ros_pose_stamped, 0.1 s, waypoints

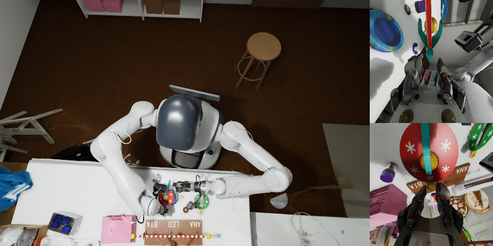R 447 -15 130, 8 26 -96, -6 96 26, 23. L 307 18 122, 18 -95 -25, -7 -27 96, 33. Camera 328 77 1340, -31 -8 -95, -25 97 0
right_pose: {position: {x: 0.4467, y: -0.0146, z: 0.1301}, orientation: {x: -0.023, y: 0.990, z: 0.131, w: 0.041}}
right_gripper: {position: 0.0233}
left_pose: {position: {x: 0.3070, y: 0.0180, z: 0.1224}, orientation: {x: 0.791, y: 0.027, z: 0.095, w: 0.604}}
left_gripper: {position: 0.0325}

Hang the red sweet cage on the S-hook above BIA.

right_pose: {position: {x: 0.4464, y: -0.0144, z: 0.1300}, orientation: {x: -0.022, y: 0.990, z: 0.134, w: 0.040}}
right_gripper: {position: 0.0000}
left_pose: {position: {x: 0.3047, y: 0.0245, z: 0.1232}, orientation: {x: 0.791, y: 0.028, z: 0.096, w: 0.604}}
left_gripper: {position: 0.0337}
